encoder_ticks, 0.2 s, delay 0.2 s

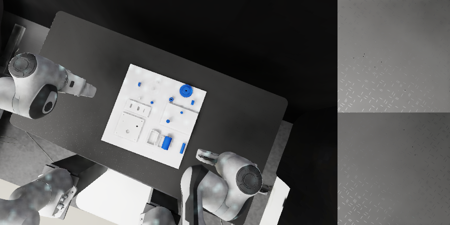R joints 30 -5 -49 -156 -9 153 30, 381 -370 141, 0 0 -100, 7 -100 0, 43. L joints 7 4 -5 -147 0 150 47, 449 268 142, -1 -1 -100, 0 -100 1, 28. Camera 448 -132 910, 4 2 -100, 35 -94 0
2389,1991,1490,270,1949,3785,2391,43,2122,2091,1996,376,2050,3760,2582,28

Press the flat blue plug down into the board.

done
